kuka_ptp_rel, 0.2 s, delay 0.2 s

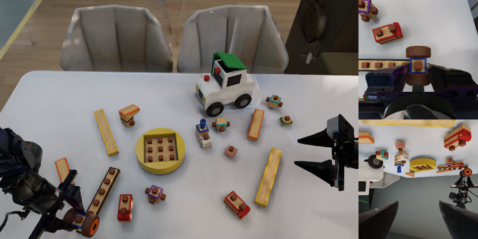R joints -38 124 57 -40 -64 -111, 313 -294 177, 43 80 -43, -88 48 1, 62. L joints 9 129 54 -28 21 -53, 256 239 66, -17 -40 -90, -92 38 0, 31. Camera 5 27 702, 64 -7 -76, -11 -99 0

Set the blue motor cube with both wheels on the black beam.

R: GRIP(63.0)
L: PTP_REL {A1 -0.11, A2 1.14, A3 0.18, A4 1.01, A5 0.05, A6 -0.12}
L: GRIP(0.0)
